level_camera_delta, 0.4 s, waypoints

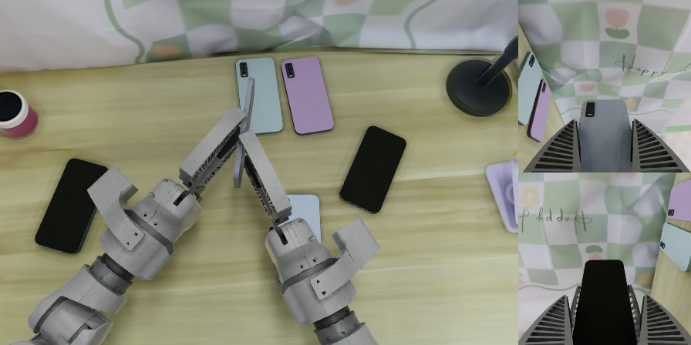R 3 626 237, -44 -6 89, 1 100 7, 95. L -16 622 273, 62 -7 78, -1 -100 -8, 69. Camera 773, 3 95 32, 100 -3 0

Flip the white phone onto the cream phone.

R498499501500500500460 L500500500500500500483
